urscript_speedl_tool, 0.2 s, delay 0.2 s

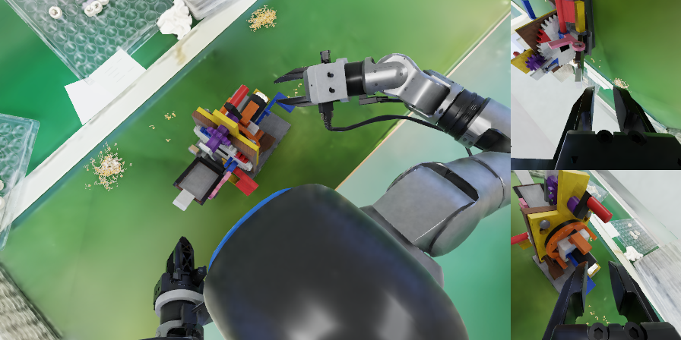R 43 592 242, -90 44 3, -16 -37 91, 25. L -115 614 -4, -13 62 77, -47 65 -60, 22. Camera 765, 0 98 19, 100 0 0

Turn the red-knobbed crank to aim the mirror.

speedl(in_tool([0.048, 0.053, -0.002, 0.41, 0.09, -0.53]), a=5) # right
rq_move(180) # right
speedl(in_tool([0.000, 0.000, 0.000, 0.00, 0.00, 0.00]), a=5) # left
rq_move(186) # left
